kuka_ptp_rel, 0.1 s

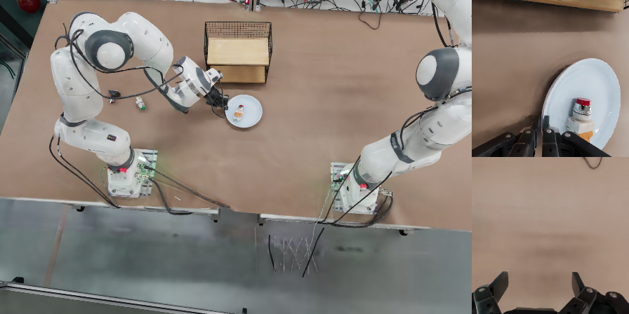R joints 13 3 -11 -94 0 96 -1, 574 -510 410, -5 -4 -100, 6 -100 4, 83. L joints -13 28 -38 -136 -76 172 35, 315 103 26, -7 -50 -86, -6 -86 50, 4. Camera -315 13 1209, 30 2 -95, 6 -100 0

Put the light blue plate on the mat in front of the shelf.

L: PTP_REL {A1 -0.06, A2 -0.01, A3 0.02, A4 0.01, A5 0.00, A6 -0.02, A7 -0.09}
L: GRIP(0.0)
